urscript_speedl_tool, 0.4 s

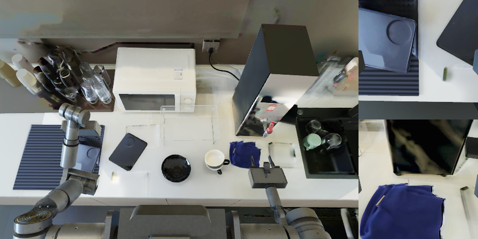R 400 1181 335, 0 41 91, 100 0 0, 80. L -447 1145 433, -2 100 0, 100 2 -1, 80. Camera 1368, 0 91 42, 100 0 0

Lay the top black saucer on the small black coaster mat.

speedl(in_tool([-0.008, -0.004, -0.001, 0.00, 0.00, 0.00]), a=5) # right
rq_move(0) # right
speedl(in_tool([-0.039, 0.138, 0.119, -0.37, -0.05, -0.09]), a=5) # left
rq_move(0) # left
